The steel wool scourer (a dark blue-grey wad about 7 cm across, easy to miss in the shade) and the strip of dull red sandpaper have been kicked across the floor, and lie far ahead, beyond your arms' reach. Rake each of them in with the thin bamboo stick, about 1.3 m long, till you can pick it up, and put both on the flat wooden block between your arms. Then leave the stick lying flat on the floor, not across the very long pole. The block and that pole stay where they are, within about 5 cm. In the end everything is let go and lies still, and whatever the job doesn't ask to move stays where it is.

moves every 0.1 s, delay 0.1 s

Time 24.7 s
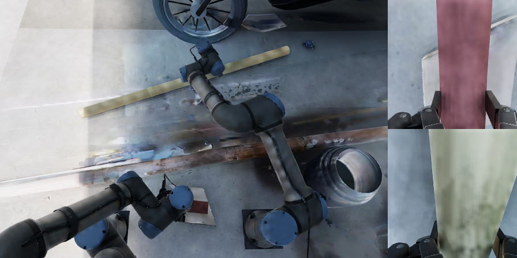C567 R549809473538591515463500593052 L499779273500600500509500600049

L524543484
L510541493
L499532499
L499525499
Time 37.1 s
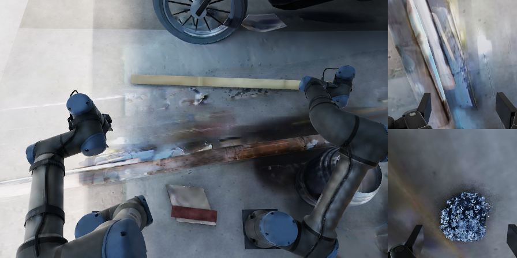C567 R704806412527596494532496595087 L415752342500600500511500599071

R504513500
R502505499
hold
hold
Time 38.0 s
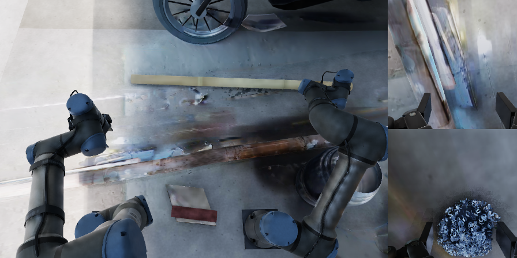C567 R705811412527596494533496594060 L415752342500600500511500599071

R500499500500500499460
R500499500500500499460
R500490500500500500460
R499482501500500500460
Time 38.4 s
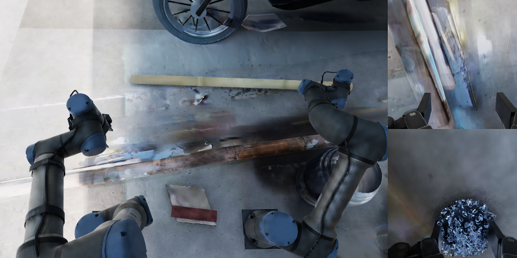C567 R705811412528596494533496594050 L415752342500600500511500599071

R500471501
R501468500
R500472500
R500478501
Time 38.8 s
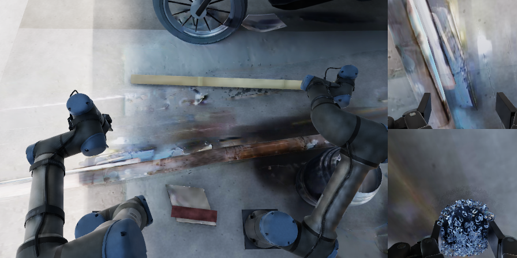C567 R705802412527596494533496594050 L415752342500600500511500599071

R500488501
R500494501
hold
hold
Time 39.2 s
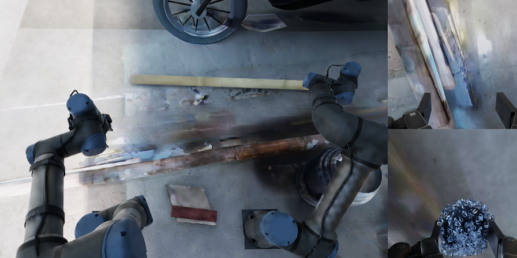C567 R705797412527596494533496594050 L415752342500600500511500599071

hold
R489494498
R477488495
R458479490500499501490
R448474487
R437470485500498501490
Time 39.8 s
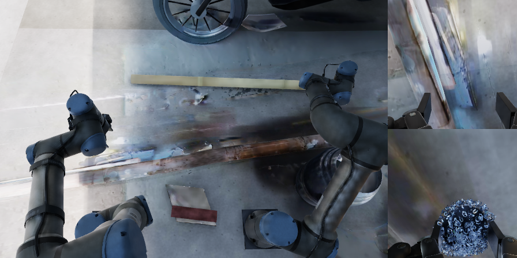C567 R696792410527596494533496594050 L415752342500600500511500599071

R434470484
R430474483500498501490
R429479481
R427485480500498501490
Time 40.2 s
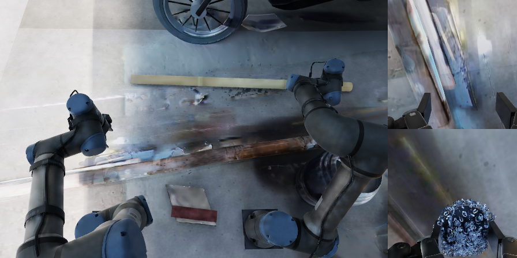C567 R672782404527596495531497595050 L415752342500600500511500599071

R427488479
R426491479
R426493478500499501490
R426494478
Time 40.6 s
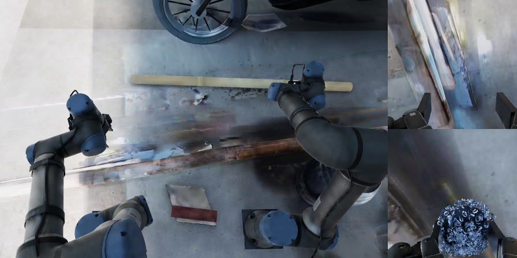C567 R645777396526596495529497596050 L415752342500600500511500599071

R426495478500498501490
R426496478
R426497477500498501490
R426497477
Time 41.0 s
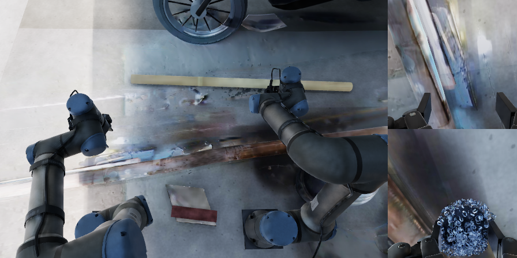C567 R619775388525597496527497596050 L415752342500600500511500599071

R426496476500498501490
R428497474
R429497470500498501490
R431498466
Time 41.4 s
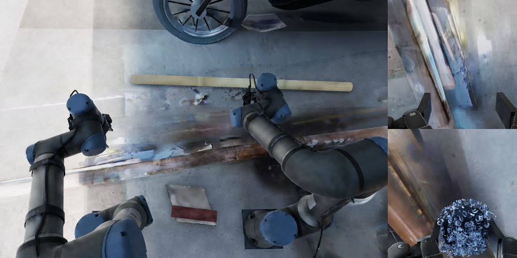C567 R592774378525597497525496597050 L415752342500600500511500599071

R433498462500498501490
R436499458
R438500455500498500490
R441501450500498500490
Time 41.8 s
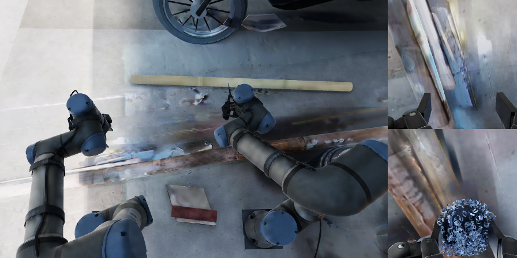C567 R568773364524597498524496597050 L415752342500600500511500599071

R443502447500497501490
R447502443
R450502442500498501490
R452502440
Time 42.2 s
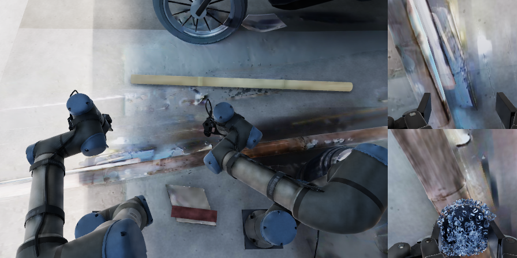C567 R548773345523597499521496598050 L415752342500600500511500599071

R453503439500498501490
R453503439
R453503439500497501490
R453504439
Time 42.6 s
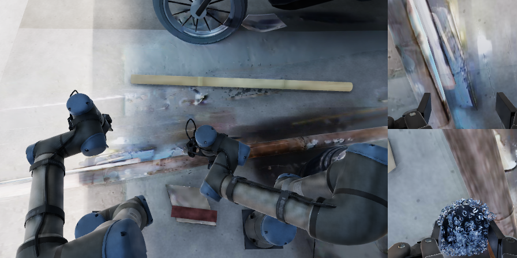C567 R531774323522598500519496598050 L415752342500600500511500599071

R453505439500497500490
R454508440
R454511440500498501490
R460524449
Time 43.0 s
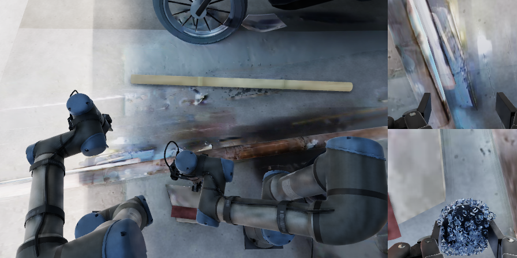C567 R514775301521598501516496599050 L415752342500600500511500599071

R467535458
R484543477
R494541490
R502532500
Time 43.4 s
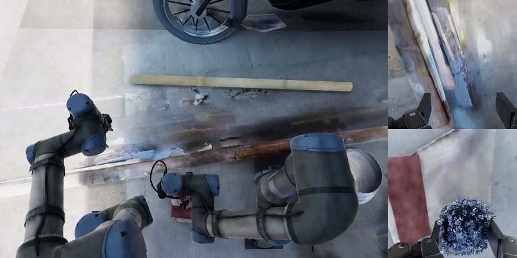C567 R503787287520598501515496599050 L415752342500600500511500599071

R502524500
R502512500
R502506500
R502501500
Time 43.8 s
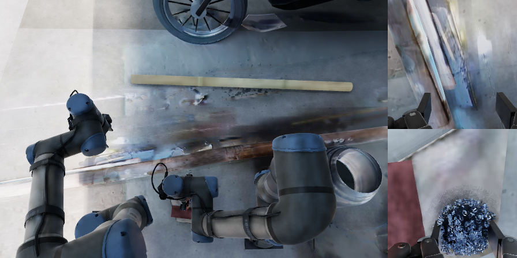C567 R503795287520598501515496599050 L415752342500600500511500599071

R502501500
hold
hold
hold
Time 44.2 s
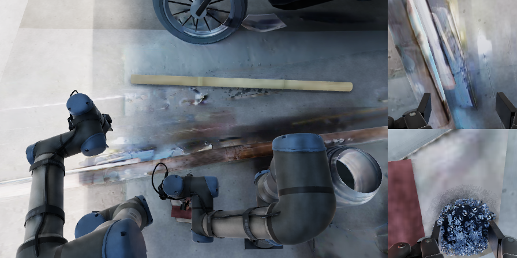C567 R504795287520598501515496599050 L415752342500600500511500599071

R500500500500499500522
R500500500500499500522
R500500500500499500522
R500500500500500500516
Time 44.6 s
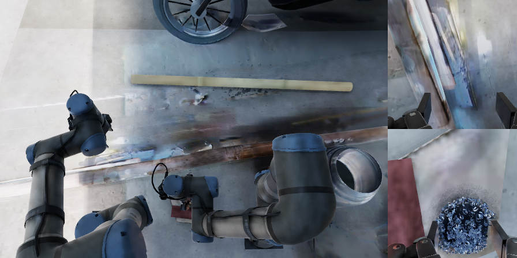C567 R504795287520598501514496599063 L415752342500600500511500599071

R497490500
R495480500
R491460501
R490450501
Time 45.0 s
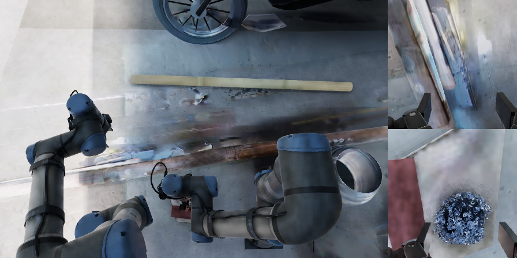C567 R503790287521598501515496599072 L415752342500600500511500599071

R494437511
R500433519
R505436526
R505443524
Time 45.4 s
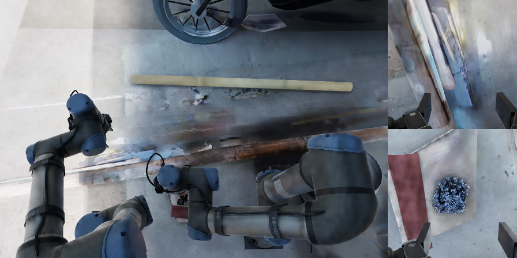C567 R502769292521598501515496599072 L415752342500600500511500599071

R505460519
R503469514
R501485507
R499492504
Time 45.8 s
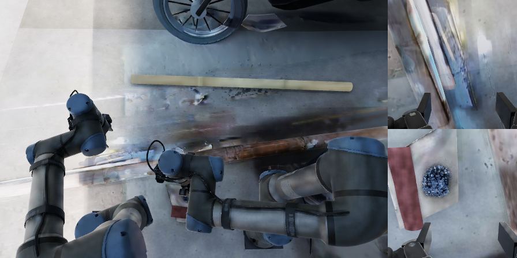C567 R504755298521598501515496599072 L415752342500600500511500599071

hold
hold
hold
hold
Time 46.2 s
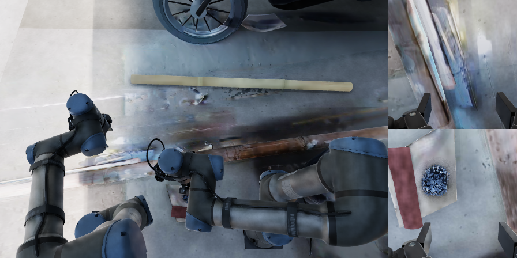C567 R504754298520598501514496599072 L415752342500600500511500599071

hold
hold
hold
hold
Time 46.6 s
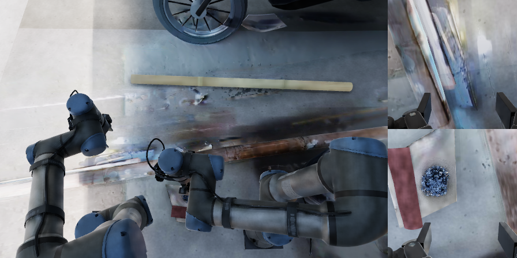C567 R503754298520598501514496599072 L415752342500600500511500599071

hold
hold
hold
hold
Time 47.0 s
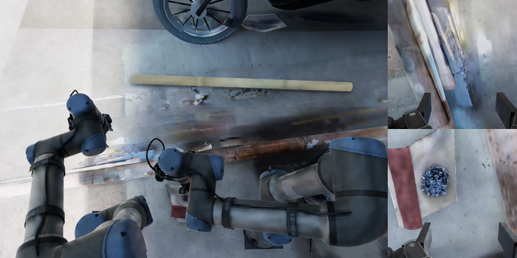C567 R503754298520598501514496599072 L415752342500600500511500599071

done
